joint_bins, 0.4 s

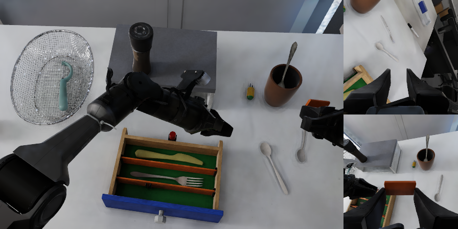R joints -9 67 -64 34 54 -22, 323 -262 310, 70 30 -65, 12 -94 -31, 45. L joints -34 120 -96 -64 56 32, 351 -110 183, -5 -84 -54, -55 -43 72, 27. Camera 5 7 861, 49 -1 -87, 2 -100 3

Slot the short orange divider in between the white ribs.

132 135 136 138 128 174 0 128 128 128 128 128 128 68
